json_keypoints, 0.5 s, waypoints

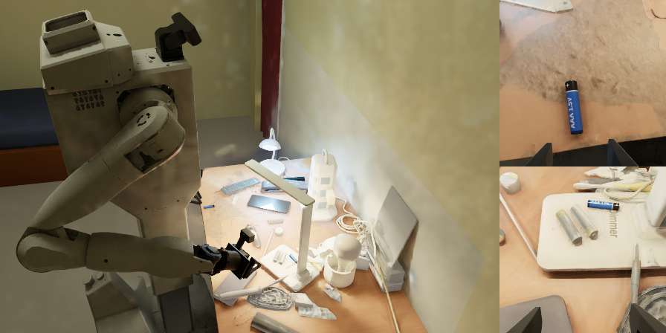R 229 -310 114, 78 25 -58, 31 -95 0, 54. L 177 132 52, 63 -21 -75, -32 -95 0, 33. Camera -140 -1201 1141, 31 77 -56, 93 -37 0
{"right": {"points": [135.6, -340.3, 183.3, 217.2, -274.9, 113.9, 240.1, -344.9, 113.8]}, "left": {"points": [101.6, 157.9, 141.0, 168.8, 107.1, 51.6, 185.9, 157.3, 51.6]}}

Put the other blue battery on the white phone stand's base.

{"right": {"points": [135.5, -340.4, 183.1, 217.1, -274.7, 113.7, 240.0, -345.3, 113.6]}, "left": {"points": [142.3, 149.0, 110.1, 212.2, 99.6, 21.6, 227.8, 151.4, 21.6]}}
